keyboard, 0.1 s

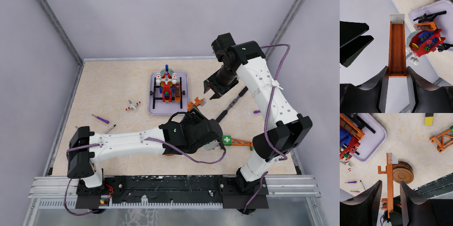R 144 604 427, -6 96 26, 63 24 -74, 30. L 73 610 353, 31 52 79, -57 77 -29, 29. Camera 855, -2 87 49, 100 2 0

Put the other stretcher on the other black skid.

L> a10 r4 w3 k1 q2 l3 x29
